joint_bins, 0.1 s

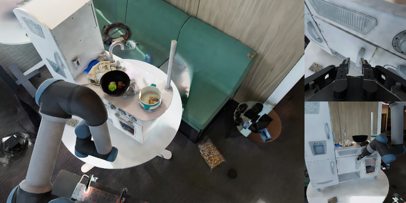R joints -177 -30 128 -233 -79 -12, 547 213 348, 69 23 -69, 34 -94 2, 25. Camera 52 -321 1535, 49 18 -85, 35 -94 0

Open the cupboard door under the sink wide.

126 139 125 117 130 128 76
